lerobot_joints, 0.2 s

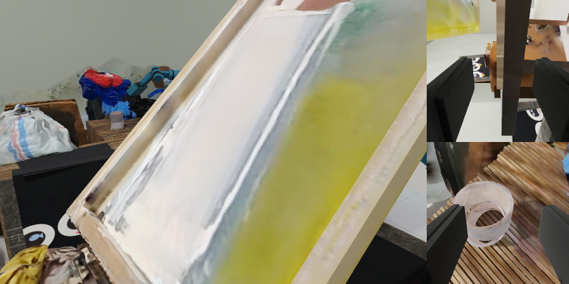R joints 158 -35 34 61 45 -58 -133, 647 -858 792, 63 -36 -69, -59 -79 -14, 46. L joints -1 -30 107 -37 82 106 -142, -13 1014 730, 93 37 -1, 0 -1 -100, 39. Camera 940 1679 1394, -32 -88 -34, -94 34 0
{"right_j1.pos": 158.0, "right_j2.pos": -35.1, "right_j3.pos": 34.4, "right_j4.pos": 61.1, "right_j5.pos": 45.2, "right_j6.pos": -58.1, "right_j7.pos": -132.7, "right_grip.pos": 64, "left_j1.pos": -1.4, "left_j2.pos": -30.0, "left_j3.pos": 107.4, "left_j4.pos": -36.8, "left_j5.pos": 82.2, "left_j6.pos": 106.1, "left_j7.pos": -142.5, "left_grip.pos": 55}

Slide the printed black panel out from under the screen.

{"right_j1.pos": 158.1, "right_j2.pos": -35.2, "right_j3.pos": 34.4, "right_j4.pos": 60.9, "right_j5.pos": 45.6, "right_j6.pos": -58.1, "right_j7.pos": -133.2, "right_grip.pos": 66, "left_j1.pos": -0.7, "left_j2.pos": -28.6, "left_j3.pos": 106.5, "left_j4.pos": -38.4, "left_j5.pos": 81.4, "left_j6.pos": 104.9, "left_j7.pos": -141.5, "left_grip.pos": 56}
